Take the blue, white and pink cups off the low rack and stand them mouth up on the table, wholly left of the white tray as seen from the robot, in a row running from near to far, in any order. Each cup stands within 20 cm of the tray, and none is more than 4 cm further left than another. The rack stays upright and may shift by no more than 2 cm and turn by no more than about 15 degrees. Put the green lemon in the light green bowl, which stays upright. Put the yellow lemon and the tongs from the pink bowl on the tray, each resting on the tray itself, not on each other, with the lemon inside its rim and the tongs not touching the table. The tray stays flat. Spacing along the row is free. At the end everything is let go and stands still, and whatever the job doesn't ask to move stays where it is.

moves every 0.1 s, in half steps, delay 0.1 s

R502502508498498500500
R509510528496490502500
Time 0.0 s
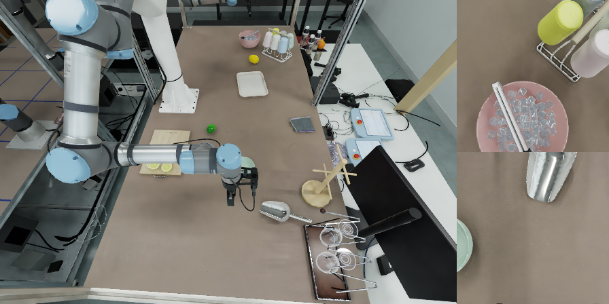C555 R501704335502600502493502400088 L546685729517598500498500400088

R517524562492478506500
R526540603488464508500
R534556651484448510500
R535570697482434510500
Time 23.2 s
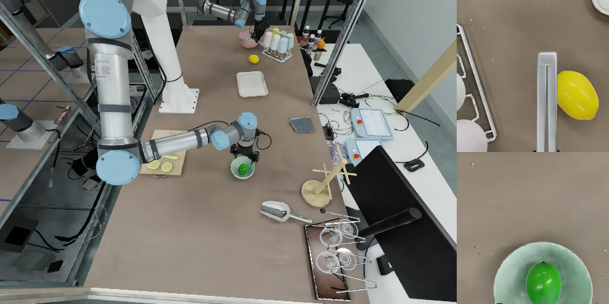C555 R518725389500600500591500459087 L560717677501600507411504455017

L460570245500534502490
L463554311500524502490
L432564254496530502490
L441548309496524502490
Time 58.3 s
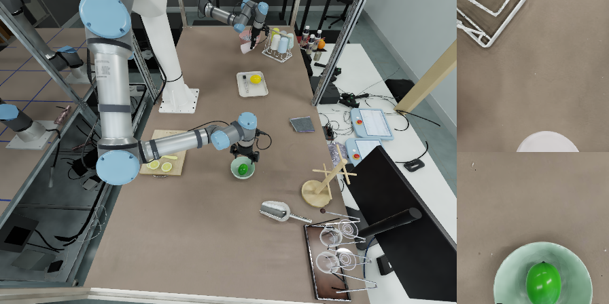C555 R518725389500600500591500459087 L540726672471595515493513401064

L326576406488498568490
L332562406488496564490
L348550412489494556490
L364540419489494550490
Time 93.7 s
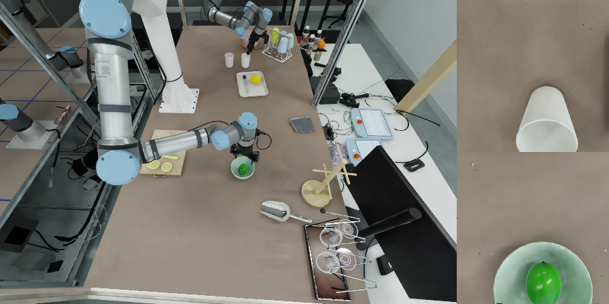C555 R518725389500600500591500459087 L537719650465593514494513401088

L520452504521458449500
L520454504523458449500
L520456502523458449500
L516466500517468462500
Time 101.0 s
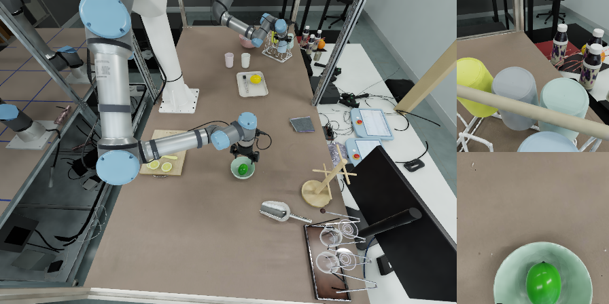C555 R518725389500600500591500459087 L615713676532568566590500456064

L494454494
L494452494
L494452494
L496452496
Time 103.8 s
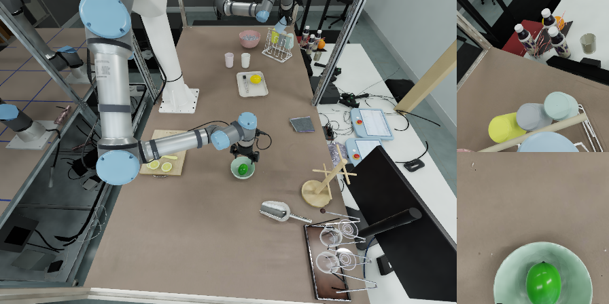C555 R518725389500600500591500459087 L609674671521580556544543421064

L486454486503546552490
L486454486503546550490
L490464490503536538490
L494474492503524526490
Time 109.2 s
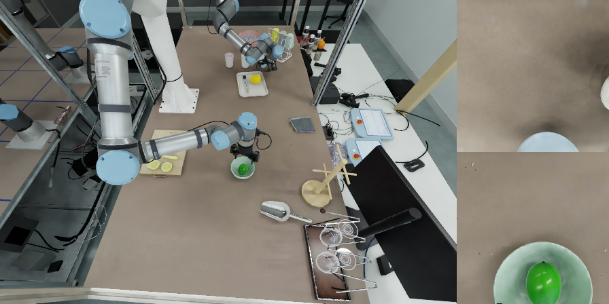C555 R518725389500600500591500459087 L571744642481571568404500473064

L500516498
L500510498
L500506498
L500502498500498500523
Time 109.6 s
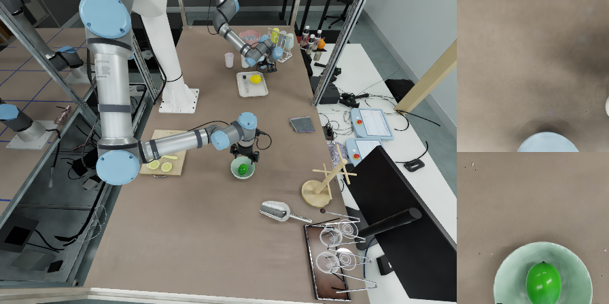C555 R518725389500600500591500459087 L571746643481571568404500473064

L500502498500498500523
L500500498500500500523
L500500498498500500523
L500500500484500496523
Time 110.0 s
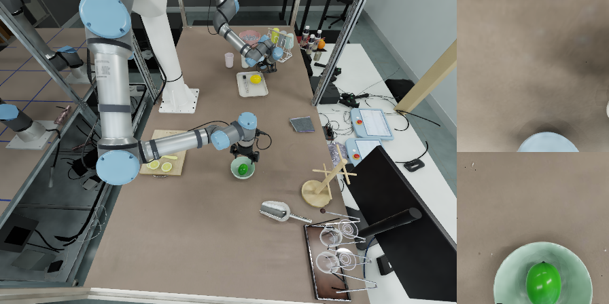C555 R518725389500600500591500459087 L570746642480571567404500472070

L500502502468500491509
L498502506454500487500
L500500512444500483500
L500498510440500481500
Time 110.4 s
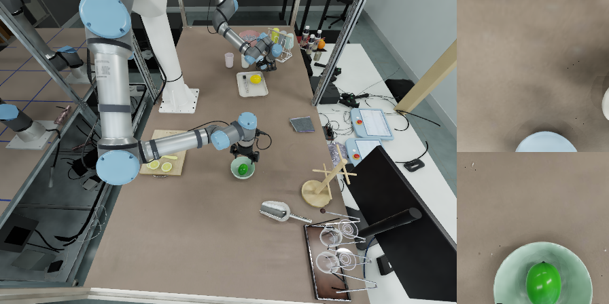C555 R518725389500600500591500459087 L570747642483580557404500472086

L498498510438500481500
L498496510436500482500
L498494510436500482500
L498494510436500482500
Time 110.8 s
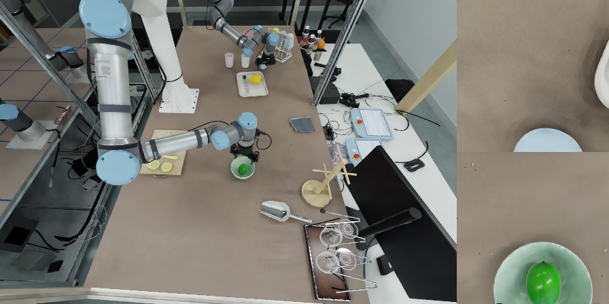C555 R518725389500600500591500459087 L570748643490594534404500472086

L498492510436500482500
L498492510436500482500
L496492510436500482500
L496492512436500482500
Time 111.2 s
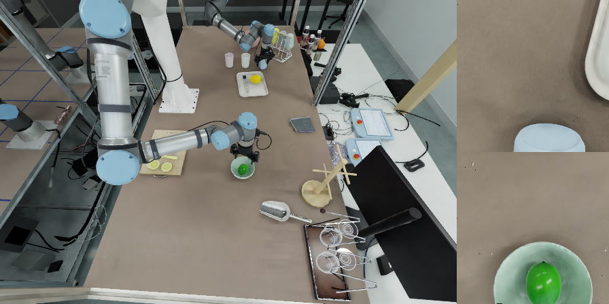C555 R518725389500600500591500459087 L570748644498600507404500472086

L496492512436500482500
L496492514436500482500
L496492514440500483500
L496492512452500487500
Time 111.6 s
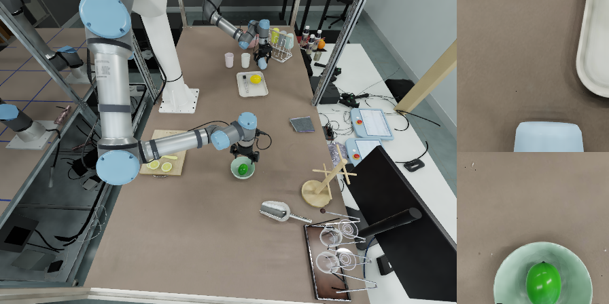C555 R518725389500600500591500459087 L570748645506598480404500473086

L496494512466500491500
L496494510480500494500
L498496508490500496460
L500496506496500498460
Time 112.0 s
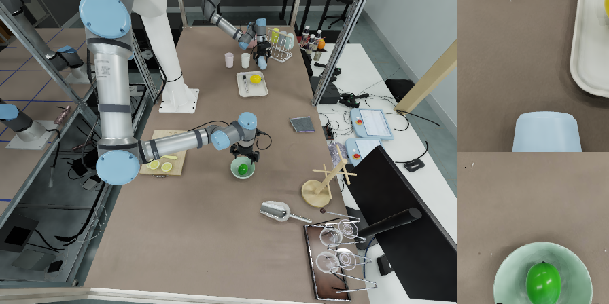C555 R518725389500600500591500459087 L569747645509594467404500473086

L500498504498498500460
L502498504
L502486504500498500460
L502474504500500500460
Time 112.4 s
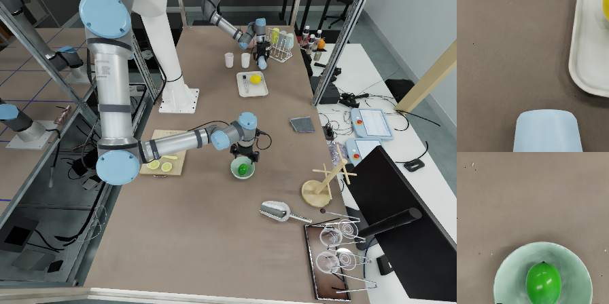C555 R518725389500600500591500459087 L569747646509594466404500473068

L502474504500500500460
L502476504500500500460
L502484504
L502490504
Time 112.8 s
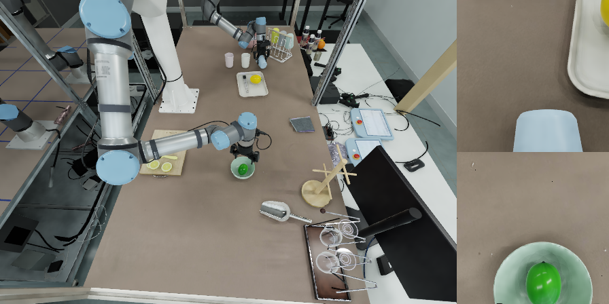C555 R518725389500600500591500459087 L569745646509594466404500472068

L502494502
L502496502
L502496502
hold
hold
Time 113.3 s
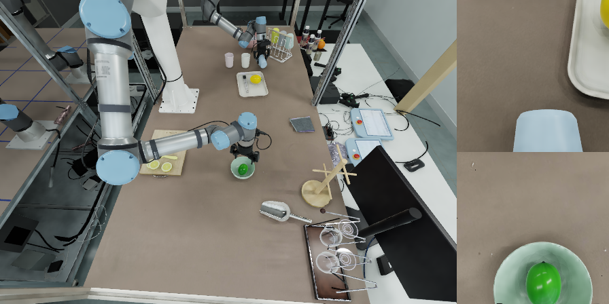C555 R518725389500600500591500459087 L569744646509594466404500472068

hold
L498496502514500504490
L498492504530500507490
L498488506544500513490
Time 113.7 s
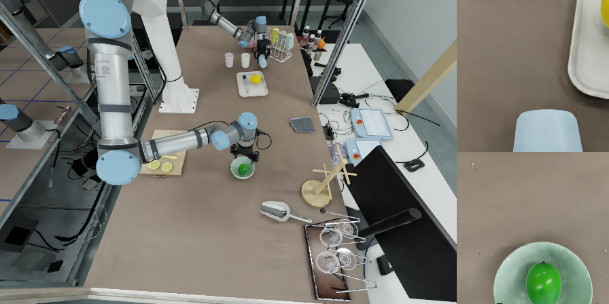C555 R518725389500600500591500459087 L570744646509594468404500472068

L496486506552500515490
L492486506558500517490
L492484504560502519490
L492486504560502519490
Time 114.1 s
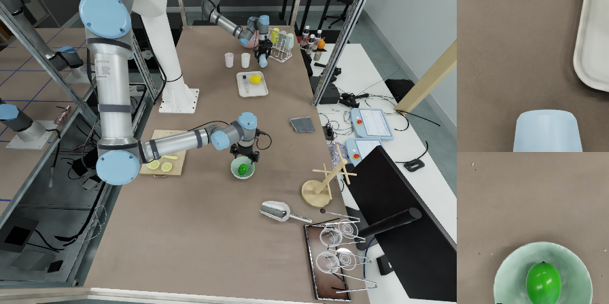C555 R518725389500600500591500459087 L570742648503600491404500472068

L492486504560502519490
L492486504562502519490
L492486504562502519490
L492486504562500519490
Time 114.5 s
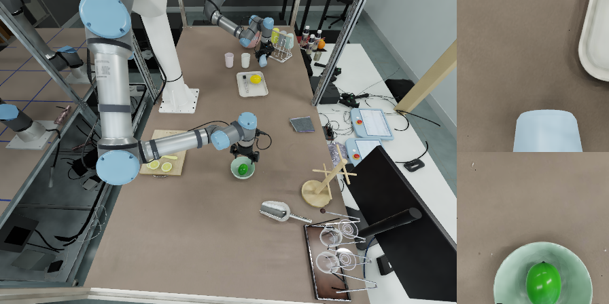C555 R518725389500600500591500459087 L569740649495599517404500472068

L492488502562500519490
L492490504562500519490
L494492504562500519490
L494494502562502519490
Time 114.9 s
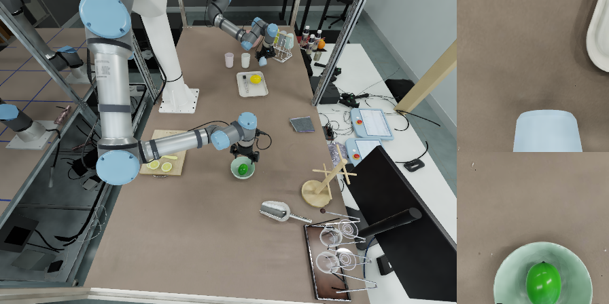C555 R518725389500600500591500459087 L569739650488590541404500472068

L494494502563502521490
L494496502563502521490
L494498502563500521490
L496500500562500519490
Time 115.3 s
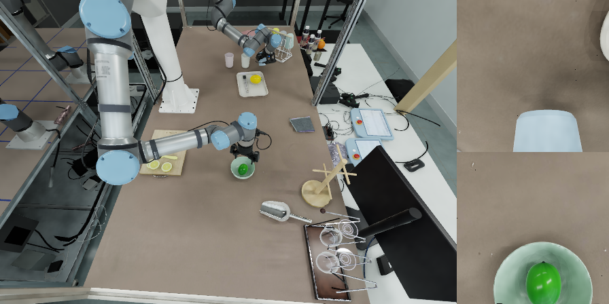C555 R518725389500600500591500459087 L569738651481575563404500472068

L496502500562500519490
L496506500562502519490
L496506498562502519490
L496508498546502515490
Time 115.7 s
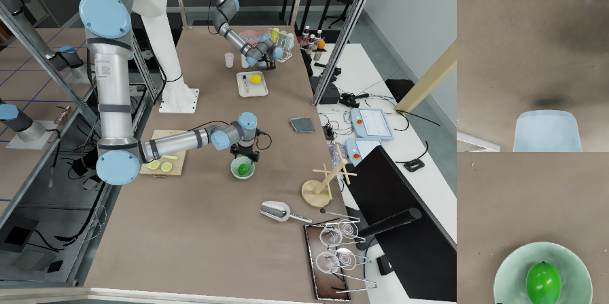C555 R518725389500600500591500459087 L569738651476555580404500472068

L494508496532502509490
L494508496518500506490
L496508496510500502490
L498508496
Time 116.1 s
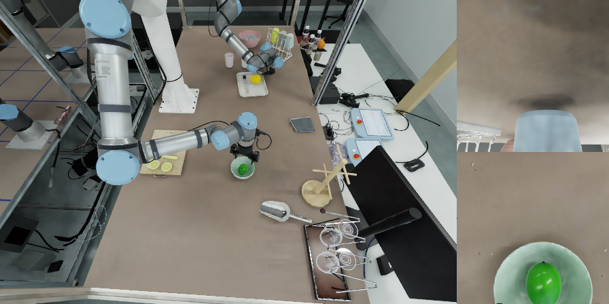C555 R518725389500600500591500459087 L568739651474543587404500472068

L498506496
L498506496500502500520
L498506494500502500520
L498504494500502500520
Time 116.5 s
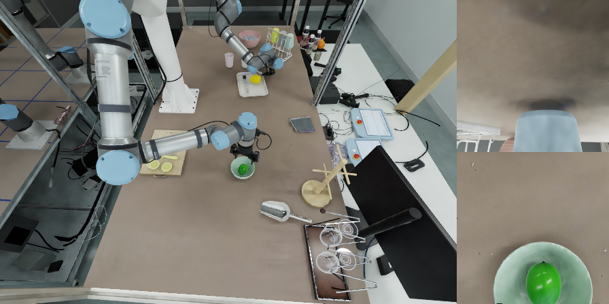C555 R518725389500600500591500459087 L568739651474542587404500472068

L498506496500502500520
L498494496500500500520
L498482494500500500507
L500470492
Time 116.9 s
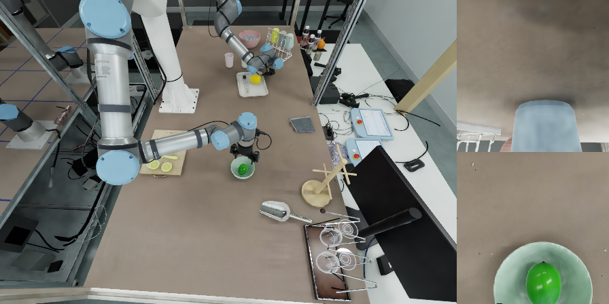C555 R518725389500600500591500459087 L568739651475542587404500472088

L500462492
L502458492484500496500
L502456492468500491500
L502456490454500487500
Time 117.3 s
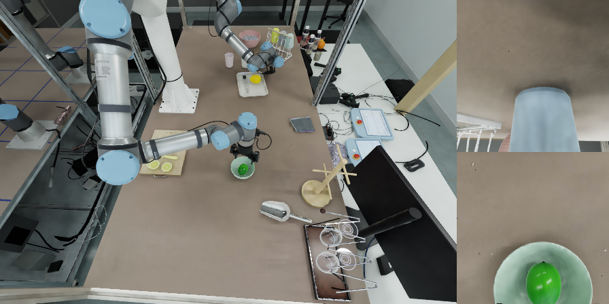C555 R518725389500600500591500459087 L568734650475545586404500472088

L502456490444500483500
L502456490438500481500
L502456488436502482500
L502454488434502482500
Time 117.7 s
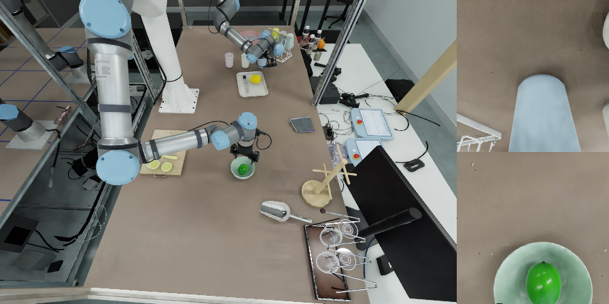C555 R518725389500600500591500459087 L569729649479566572404500472088

L502454486434502482500
L502452488436502482500
L500452490436500482500
L500452492438500481500
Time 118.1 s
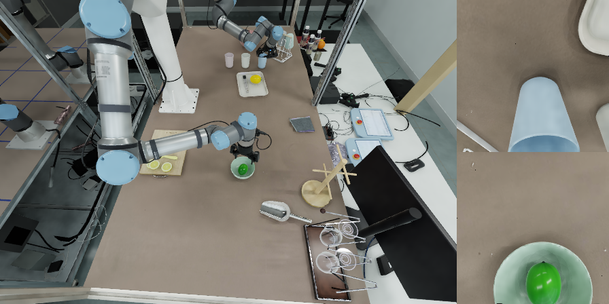C555 R518725389500600500591500459087 L569724647485584551404500472088

L500452492438500481500
L500452492440500481500
L500452492440500481500
L500462494454500487500
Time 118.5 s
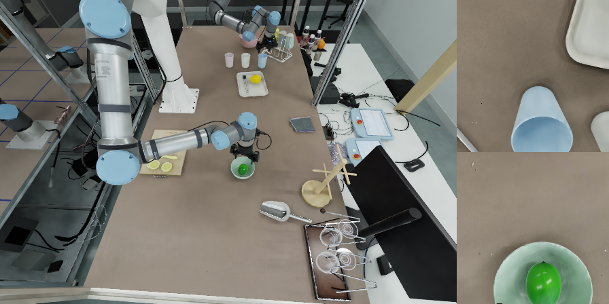C555 R518725389500600500591500459087 L570719647492596528404500472088

L500474496468502491500
L500484498482502494500
L500492498492500498500
hold
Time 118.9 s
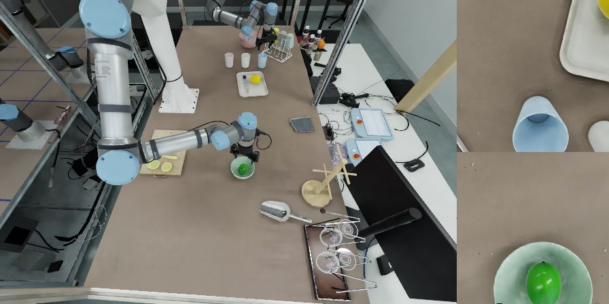C555 R518725389500600500591500459087 L569715646495599515404500472088

hold
hold
hold
hold
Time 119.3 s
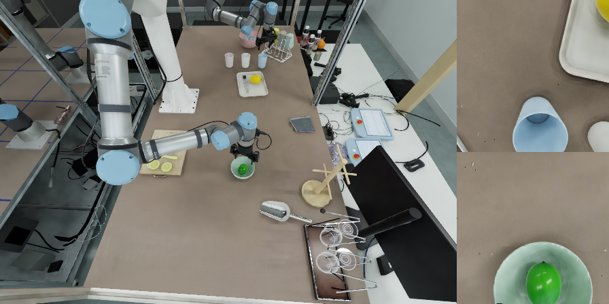C555 R518725389500600500591500459087 L569715646495599515404499472088

hold
hold
hold
hold
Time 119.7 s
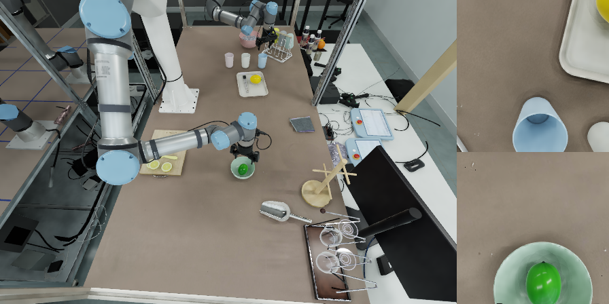C555 R518725389500600500591500459087 L570715646495599515404500472088

hold
hold
hold
hold
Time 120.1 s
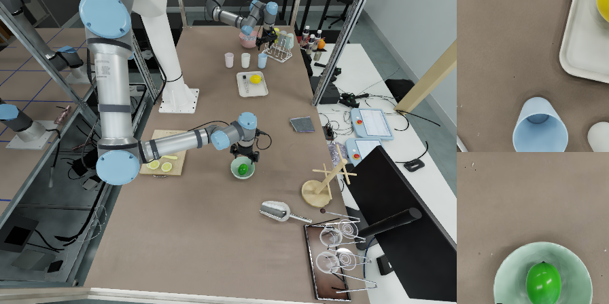C555 R518725389500600500591500459087 L570715646495599515404499472088

hold
hold
hold
hold
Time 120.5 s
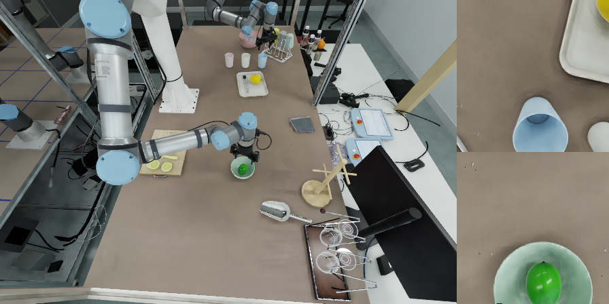C555 R518725389500600500591500459087 L570715646495599515404499472088

done
